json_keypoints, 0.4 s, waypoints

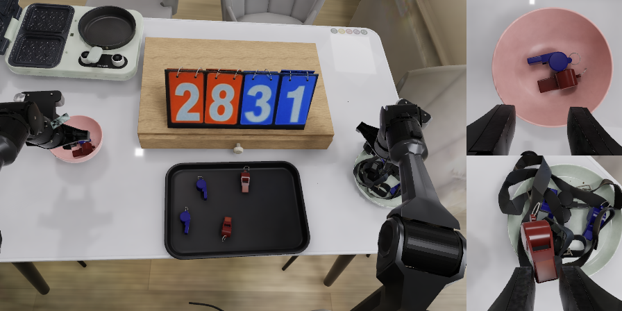R 376 -455 145, 18 -35 -92, -74 -66 10, 17. L 432 286 120, 36 -2 -93, -4 -100 0, 35. Camera -9 -8 869, 47 -11 -88, -6 -99 10
{"right": {"points": [354.5, -413.7, 255.8, 389.5, -443.3, 143.5, 362.4, -467.4, 147.3]}, "left": {"points": [389.3, 287.7, 231.5, 431.5, 258.2, 119.7, 433.4, 313.4, 119.5]}}

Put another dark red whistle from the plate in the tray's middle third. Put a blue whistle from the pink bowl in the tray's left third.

{"right": {"points": [338.6, -370.1, 248.6, 365.7, -396.7, 134.3, 352.7, -411.7, 136.5]}, "left": {"points": [400.2, 282.9, 231.3, 434.3, 265.2, 115.7, 442.7, 305.6, 119.4]}}
